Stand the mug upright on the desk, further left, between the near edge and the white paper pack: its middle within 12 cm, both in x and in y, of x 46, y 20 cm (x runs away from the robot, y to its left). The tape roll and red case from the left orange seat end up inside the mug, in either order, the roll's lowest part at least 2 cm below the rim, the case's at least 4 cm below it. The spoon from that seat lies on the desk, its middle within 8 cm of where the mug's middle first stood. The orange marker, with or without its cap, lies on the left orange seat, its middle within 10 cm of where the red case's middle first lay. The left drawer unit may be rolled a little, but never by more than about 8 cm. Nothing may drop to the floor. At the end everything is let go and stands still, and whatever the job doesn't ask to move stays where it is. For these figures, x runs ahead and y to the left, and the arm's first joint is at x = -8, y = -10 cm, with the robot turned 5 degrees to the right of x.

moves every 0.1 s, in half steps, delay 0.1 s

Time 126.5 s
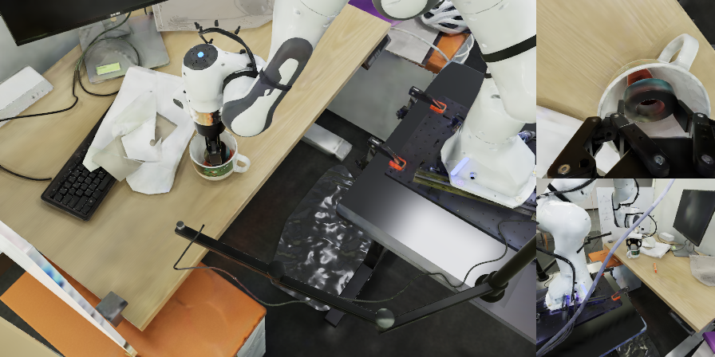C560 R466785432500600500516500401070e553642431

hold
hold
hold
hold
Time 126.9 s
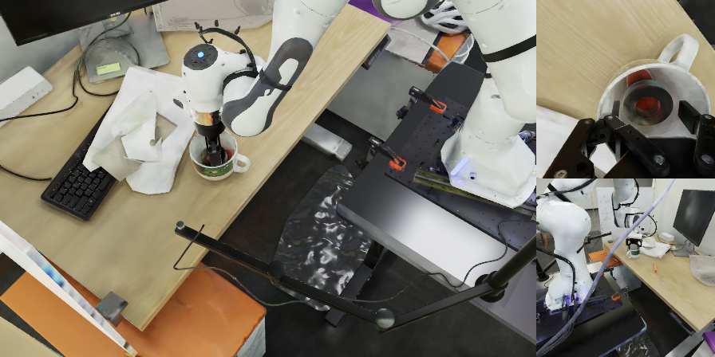C560 R466785432499600500516500401075e554640431

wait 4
R500470500
R499442502
R509402487505498503500
R524372470511498505500
R551372436519494511500
R573382407528492515500
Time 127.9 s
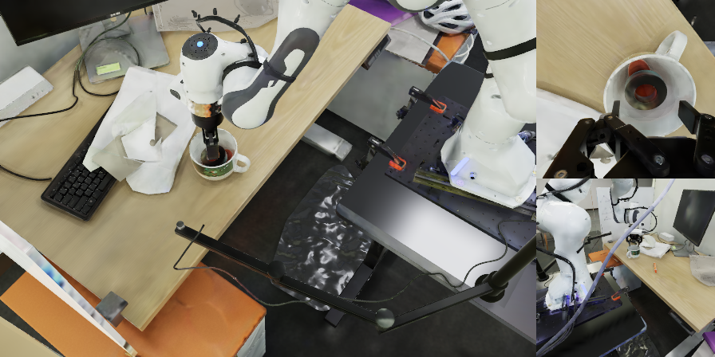C560 R465771430496600504517505402075e560633427

R584412400529490518500
R581436403527490521500
R573454415521492522500
R553470447513494517500
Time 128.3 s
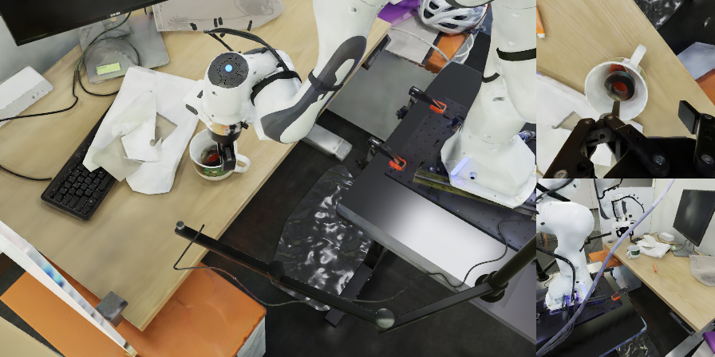C560 R475760415487597519521522405075e571622417

R547480448512494518500
R543484443512492521500
R547488430514490525500
R540490437509492519500
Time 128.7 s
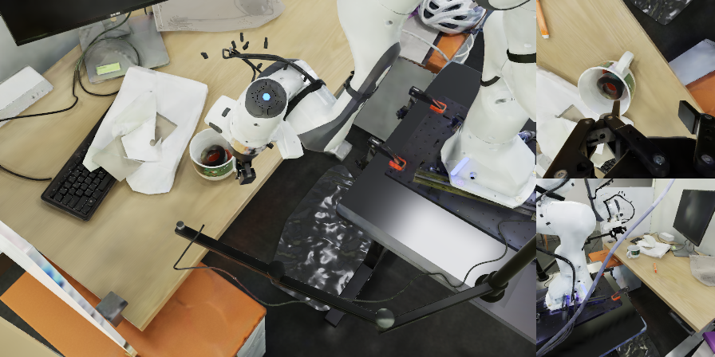C560 R482759409479594526522530407075e576618412

R539498435506490519500
R536506435504488522500
R538516429506488526500
R532516442503490520500
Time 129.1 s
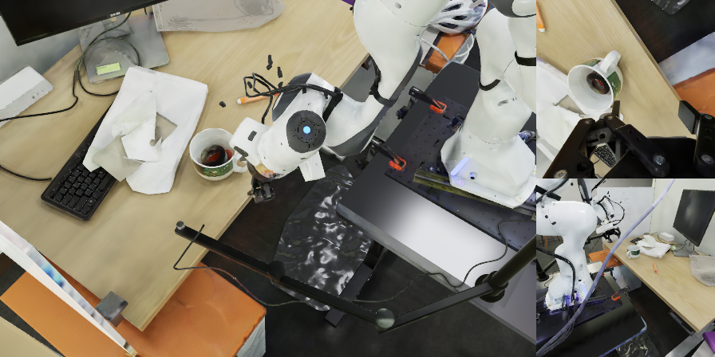C560 R488760399467590529523538410075e580617407

R526528440497492518500
R519540440496490517500
R518556437494488518500
R512552449495492514500
